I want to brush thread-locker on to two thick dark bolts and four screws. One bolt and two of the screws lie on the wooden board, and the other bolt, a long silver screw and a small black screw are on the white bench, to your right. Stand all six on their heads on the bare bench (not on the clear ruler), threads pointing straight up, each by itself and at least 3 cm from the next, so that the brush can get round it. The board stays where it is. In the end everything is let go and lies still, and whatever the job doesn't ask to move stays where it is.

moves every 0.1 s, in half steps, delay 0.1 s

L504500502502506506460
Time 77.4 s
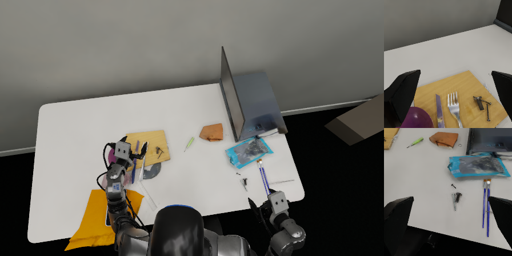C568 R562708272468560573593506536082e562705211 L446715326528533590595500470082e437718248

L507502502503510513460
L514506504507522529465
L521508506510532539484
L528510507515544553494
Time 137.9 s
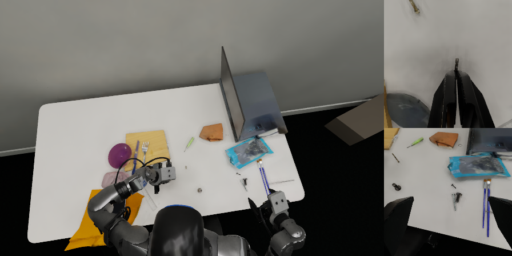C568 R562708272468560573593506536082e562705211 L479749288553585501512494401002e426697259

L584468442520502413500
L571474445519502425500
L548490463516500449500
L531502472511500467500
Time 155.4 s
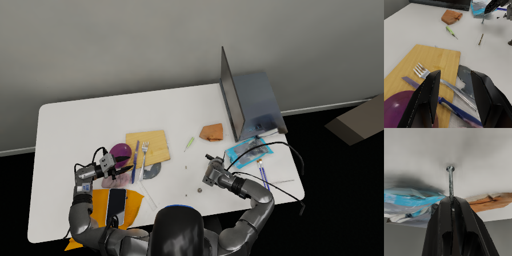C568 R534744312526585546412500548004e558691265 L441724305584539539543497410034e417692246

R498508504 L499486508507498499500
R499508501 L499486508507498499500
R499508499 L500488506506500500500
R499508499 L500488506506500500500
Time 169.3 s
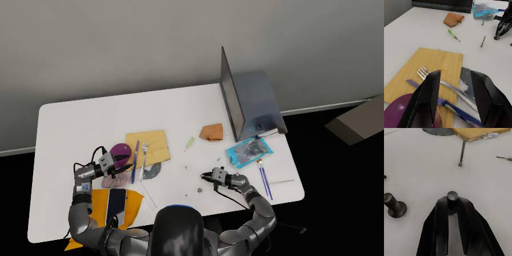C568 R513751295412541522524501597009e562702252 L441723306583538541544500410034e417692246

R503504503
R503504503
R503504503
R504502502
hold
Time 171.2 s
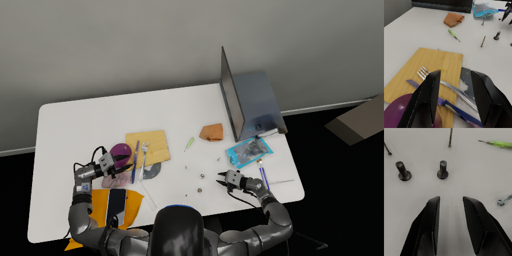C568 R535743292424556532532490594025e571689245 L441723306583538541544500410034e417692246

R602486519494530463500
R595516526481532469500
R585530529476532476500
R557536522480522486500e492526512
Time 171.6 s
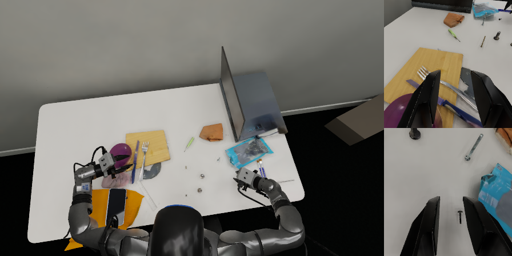C568 R552745295444574537546490588025e574682243 L441723306583538541544500410034e417692246

R537532515486514493500e492532509
R518516514497506497500
R509504513
R499496508
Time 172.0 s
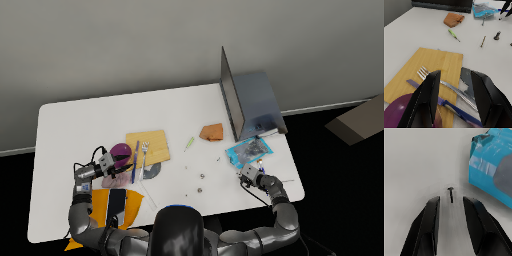C568 R556751296450579535552495585025e573686245 L441723306583538541544500410034e417692246

R497494508
R497490508
R495490507
R494490508504496502500
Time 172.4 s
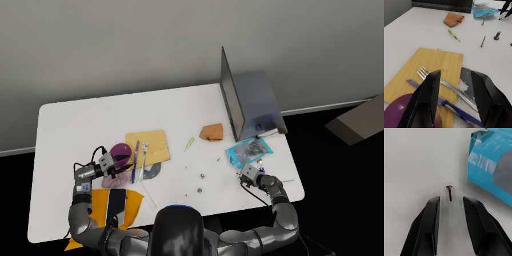C568 R557751296451579535552495585025e573686245 L441723306583538541544500410034e417692246

R494490508504496502500
R497490508
R494490508505498503500
R494488511505498503500
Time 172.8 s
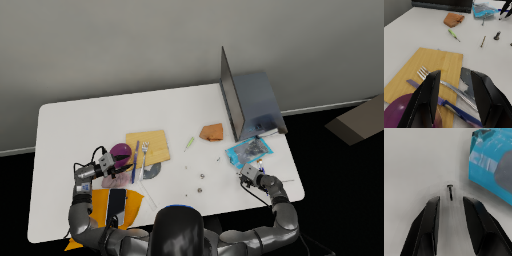C568 R557751296451580535552495585025e573686245 L441723306583538541544500410034e417692246

R492488509505498503500
R492490509505498503500
R492488509505498503500
R495490510505498503500
R495492507505492503486
R494496505505484503486
R496500504505478503493
R497504503507474502500
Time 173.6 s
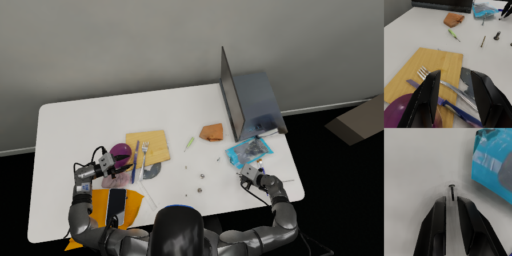C568 R556752296448579532547496588012e572688246 L441723306583538541544500410034e417692246

R500506503506482500500
R501506504506488500500
R500504506506494500500
R497504505504496502500
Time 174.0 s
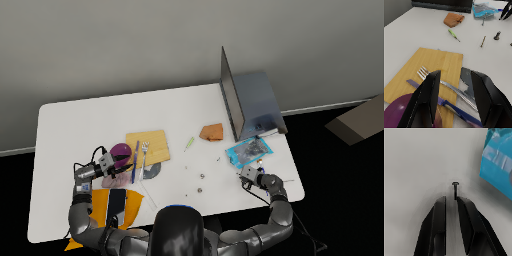C568 R557754295445579528540495591012e570691247 L441723306583538541544500410034e417692246

R497506505
R496508504
R496508501
R496508501
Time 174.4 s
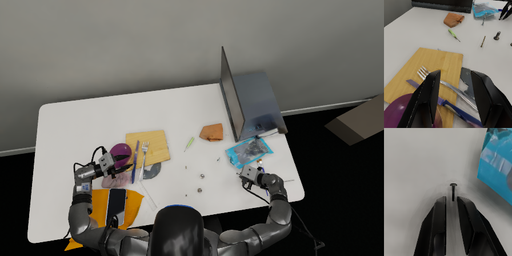C568 R557754296444578529539494592012e570692248 L441723306583538541544500410034e417692246

R496508498
R496508498
R496508498
R496508498
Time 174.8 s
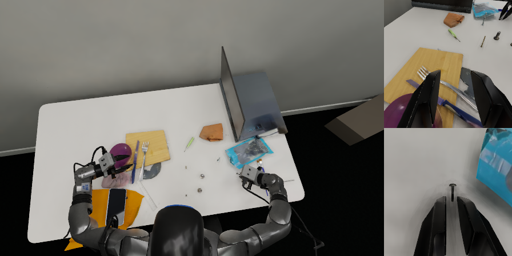C568 R557754296444578529539494592012e570692248 L441723306583538541544500410034e417692246

R496508498
R496508498
R496508498
R496508498
R496508498
R496508498
R496508498
R496508498500500500495
R496508498500500500495
R496508498500500500495
R497508497500500500495
R497508497
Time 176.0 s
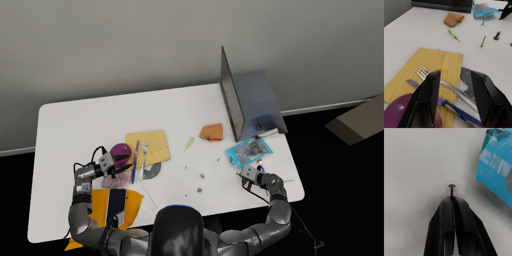C568 R557754297444578529538493592001e570692248 L441723306583538541544500410034e417692246

R497508497
R497508497
R497508497
R497492497497502500504
R497476497
R495456494
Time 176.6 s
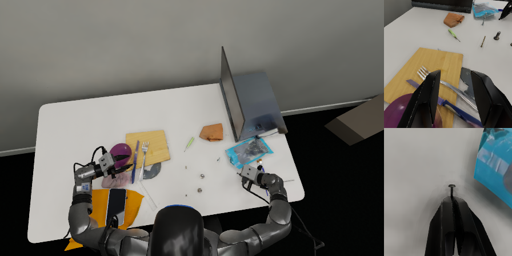C568 R558754296447580528540495591001e570690247 L441723306583538541544500410034e417692246

R491440502504498504500
R487454506505498506500
R485474508505498506500
R490486509505498506500
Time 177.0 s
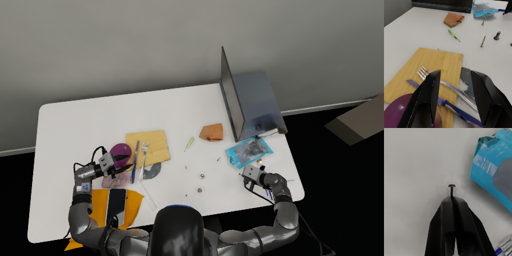C568 R558748295447580527540495592001e573685245 L441723306583538541544500410034e417692246

R495486510505498503500
R495486510505498503500
R494486511505498503500
R495486510505498503500
R495486510505498503500
R495486510505498503500
R495486510505498503500
R495486510505498503500
R496486511505498503500
R496486511505498503500
R495488510505500503500
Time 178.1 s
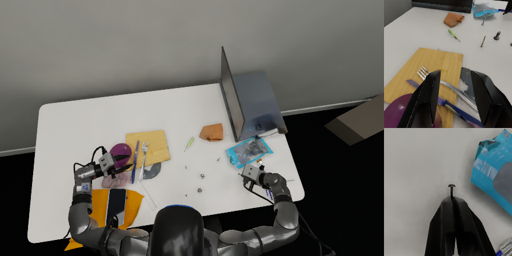C568 R557748295446580527540495592001e573685246 L441723306583538541544500410034e417692246

R495490510505500503500
R495490507
R498492507
R495492507
R497492505
R495492507
R497492505
R497492505
R495492507
R497492505
R497492505
R497492505
R487492498
R475490490504500504500
R448492468501508507500
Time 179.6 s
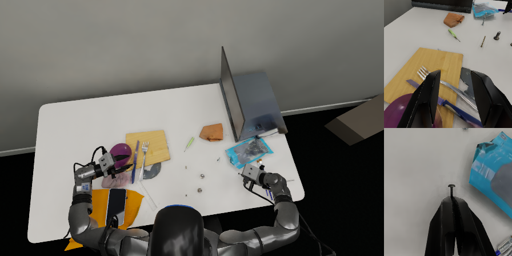C568 R556747294446579529540494591001e573684244 L441723306583538541544500410034e417692246

R429498456497516508500
R417508451494522508500
R416516457492526509500
R441522469493520507500
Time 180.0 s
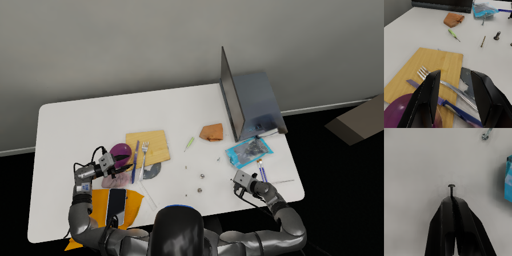C568 R546748288448579533550497587001e575680240 L441723306583538541544500410034e417692246

R464524481496514504500
R483522493498508504500
R489518496
R494514500
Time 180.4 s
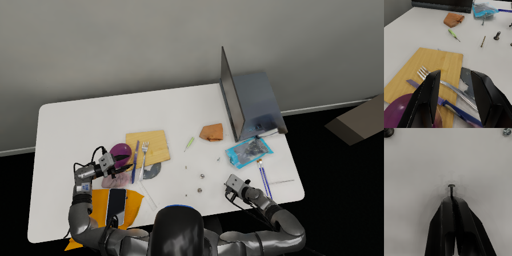C568 R541753284449579534557501582001e575682240 L441723306583538541544500410034e417692246

R496510501
R494506500
R494504500
R493502498
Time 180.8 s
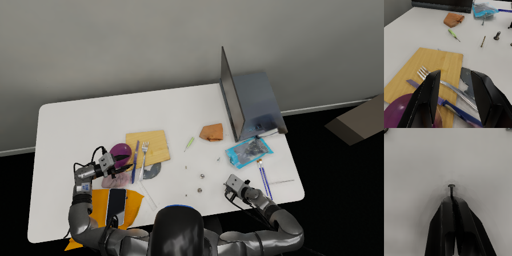C568 R541754285449579535558501582001e574684240 L441723306583538541544500410034e417692246

R495502497
R495502497
R495502497
R495502497
R495502497
R495502497
R496502496
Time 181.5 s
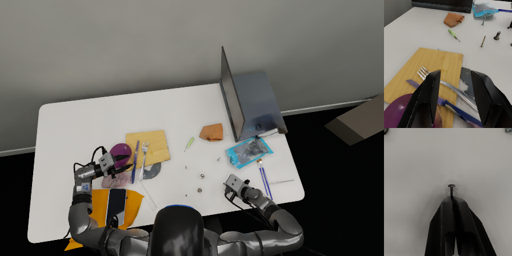C568 R541754285449578535558501582001e574684240 L441723306583538541544500410034e417692246

R499502496
R499502496
hold
hold
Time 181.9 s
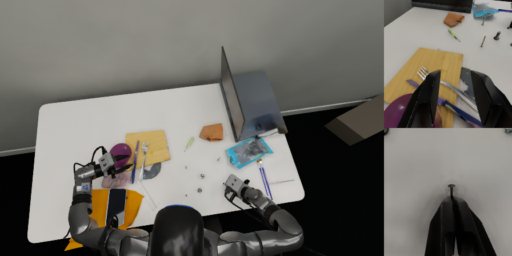C568 R540754285449578536558500582001e574684240 L441723306583538541544500410034e417692246

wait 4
R500500497499498499516
R500500497499498499516
R497502497499500499510
R499500499
hold
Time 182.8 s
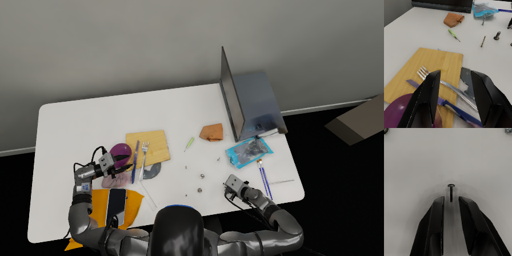C568 R541754285449578536558500582015e574684240 L441723306583538541544500410034e417692246

hold
R499498499500498503500
R499496499
R500494500510500515500
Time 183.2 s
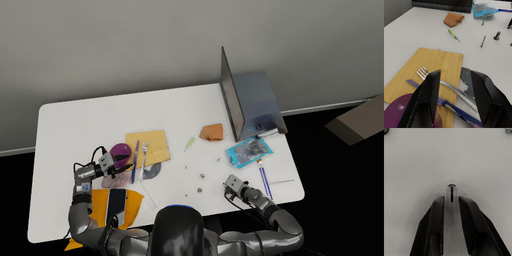C568 R540754284448578535557501582016e574685239 L441723306583538541544500410034e417692246

R501492501519502528500
R502490506533502543500
R505490509539500551500
R511494509536502540500
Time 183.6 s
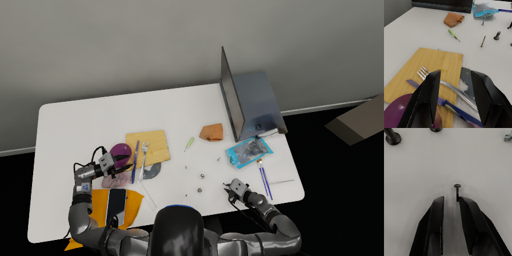C568 R539754283432558545557503582016e573691237 L441723306583538541544500410034e417692246

R516498510528502529500
R518502508516502512500
R518506508507504502500
R515506505
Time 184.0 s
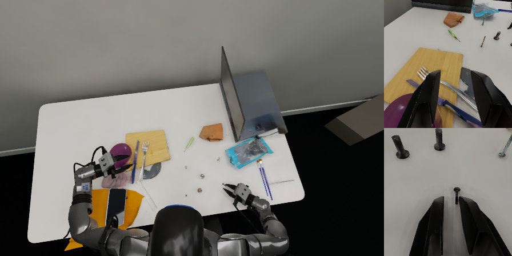C568 R538754284424542549555502584016e569700235 L441723306583538541544500410034e417692246

R514508507500506497500
R512506505499506499500
R512506505497506497500
R512506505497506497500
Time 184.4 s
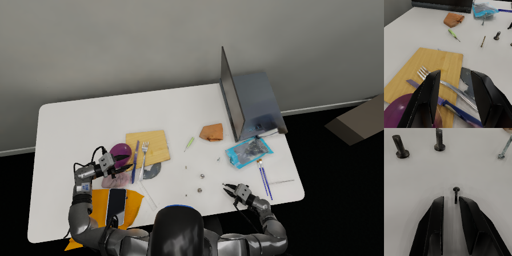C568 R539754284423541550554500584016e568701235 L441723306583538541544500410034e417692246

R512506505497506497500
R512506505497506497500
R512506505497506497500
R512506505497506497500
R512506505497506497500
R512506505497506497500
R512506505497506497500
R511506504497506497500
R510506502
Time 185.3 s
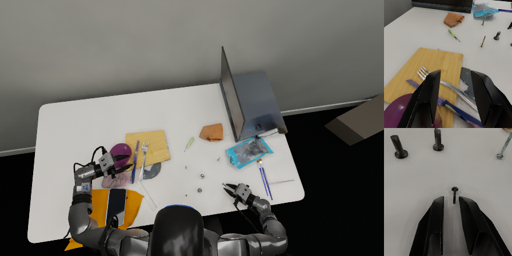C568 R539754284424541550555501583016e568701235 L441723306583538541544500410034e417692246

R510506502
R508506501
R508506501
R508506501
R508506501
R508506501
R508506501
R508506501
R508506501
R508506501497502497494
R508506501497502497494
R507506499497502497492
R506506498497502497493
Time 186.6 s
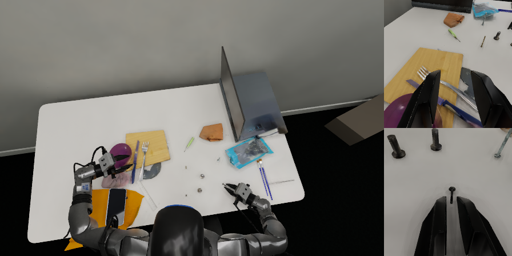C568 R539754285424541551556500583009e568701235 L441723306583538541544500410034e417692246

R506506498496502498495
R504506496
R503506495
R503506495
R503506495
R503490495
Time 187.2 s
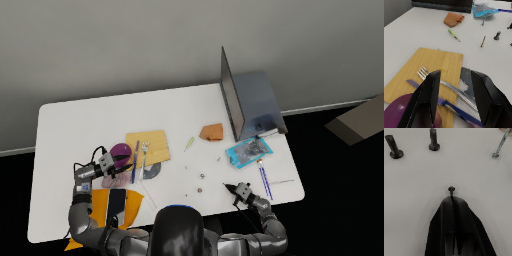C568 R540754285425541551557500582001e569701235 L441723306583538541544500410034e417692246

R503474495
R500454494
R489438499504496504500
R487452503507496505500
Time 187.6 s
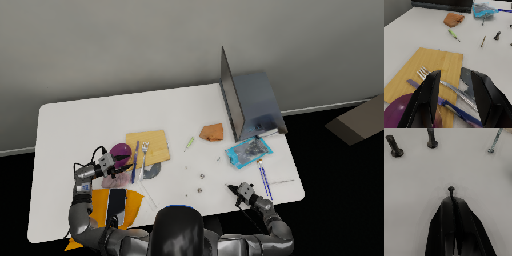C568 R542751284427547551558502581001e572696234 L441723306583538541544500410034e417692246

R487470506508498506500
R491482508507500505500
R494484505507500505500
R494486505505498503500
